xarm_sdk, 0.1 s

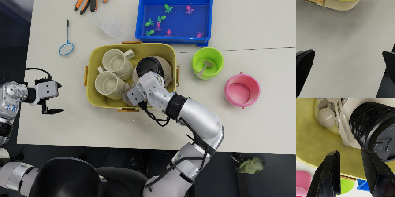R 315 -100 166, 19 1 -98, 81 56 16, 31. L 267 246 194, 5 -34 -94, -98 -20 2, 83. Camera 149 -200 874, 16 18 -97, 1 -98 -18
right.set_servo_cartesian([314.8, -100.1, 165.9, 170.5, 5.6, 123.4])
right.set_gripper_position(316)
left.set_servo_cartesian([267.4, 246.2, 193.8, 178.9, -20.3, -78.1])
left.set_gripper_position(848)

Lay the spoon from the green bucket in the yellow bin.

right.set_servo_cartesian([324.8, -132.1, 187.0, 163.3, -0.7, 118.4])
right.set_gripper_position(327)
left.set_servo_cartesian([267.3, 246.2, 193.6, 178.9, -20.3, -78.1])
left.set_gripper_position(849)
